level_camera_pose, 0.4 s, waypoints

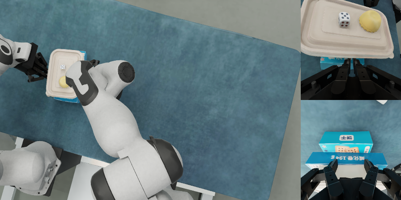R -271 1298 189, -58 82 5, -10 -1 -99, 62. L -418 1297 207, 52 80 -29, -11 -28 -95, 8. Camera 1400, -1 100 8, 100 1 0
R432824297442582505490499401062 L396824302552580471489472405008

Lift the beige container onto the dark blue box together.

R440822296442582505490499401062 L388821303555578471488474404008
